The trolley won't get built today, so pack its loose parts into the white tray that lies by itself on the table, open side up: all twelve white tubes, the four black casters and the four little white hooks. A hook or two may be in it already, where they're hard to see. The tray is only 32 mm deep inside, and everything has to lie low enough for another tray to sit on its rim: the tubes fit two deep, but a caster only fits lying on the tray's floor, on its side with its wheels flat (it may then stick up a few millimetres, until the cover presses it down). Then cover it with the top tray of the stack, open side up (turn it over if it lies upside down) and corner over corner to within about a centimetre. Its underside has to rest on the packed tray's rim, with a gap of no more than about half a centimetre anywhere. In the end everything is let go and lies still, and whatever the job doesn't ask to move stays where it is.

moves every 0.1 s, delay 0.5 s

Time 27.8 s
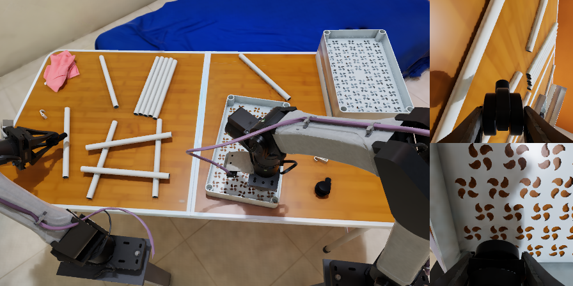C560 R521673321502600500523500597036 L382663355556556561536417543032

R503508496 L542494493498512502500
R503507495 L547494492498513502500
R504507494 L540495493499511502500
R504507494498500499514 L537496493499511502500
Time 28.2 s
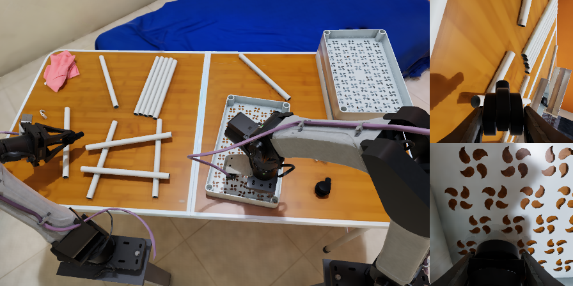C560 R521677321501600500523499597036 L393662355562556555541417538032

R504505495498500500507 L538497493499511502500
R502503497 L544497493499513502500
R501502498 L537496493499511502500
L536496494499510502500
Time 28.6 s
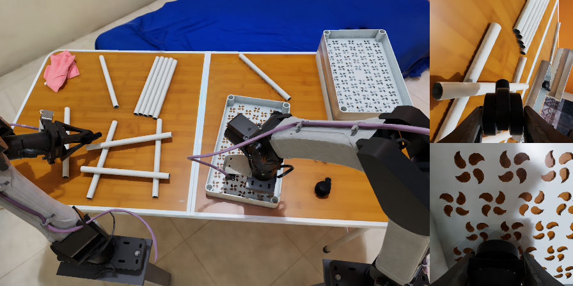C560 R521678321501600501523499597036 L408661353570556545546417532032

L537497493499509502500
L543497492499511502500
L536497494499509502500
R500492499 L534497495499508502500
